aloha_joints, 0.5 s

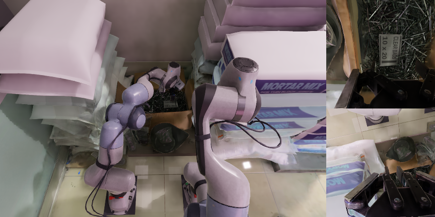R joints -16 -54 6 -113 6 66 1, 203 -242 720, 9 -1 -100, 17 99 0, 24. L joints -10 43 -26 -76 20 116 48, 648 -101 286, 2 1 -100, 100 6 2, 87. Camera -176 0 1379, 54 -3 -84, -2 -100 2
[-0.176, 0.742, -0.457, -1.334, 0.347, 2.023, 0.837, 0.99, -0.271, -0.945, 0.109, -1.979, 0.098, 1.148, 0.016, 0.27]

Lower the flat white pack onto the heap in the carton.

[-0.148, 0.733, -0.484, -1.354, 0.349, 2.006, 0.840, 1.00, -0.271, -0.945, 0.109, -1.979, 0.099, 1.148, 0.016, 0.28]
